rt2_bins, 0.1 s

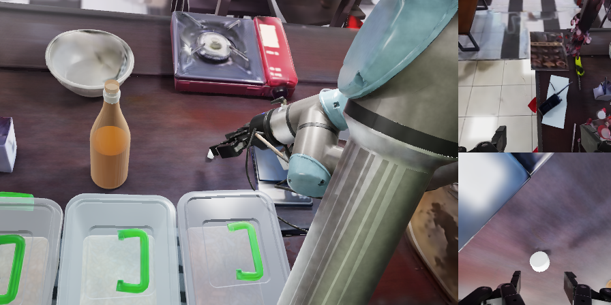R 590 -266 59, 34 48 -81, -68 72 14, 56. L 380 555 510, 46 0 -89, -1 -100 0, 88. Camera -1 -2 860, 56 -27 -79, -16 -96 22

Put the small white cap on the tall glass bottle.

0 127 126 123 129 122 134 92 128 128 128 128 128 128 0
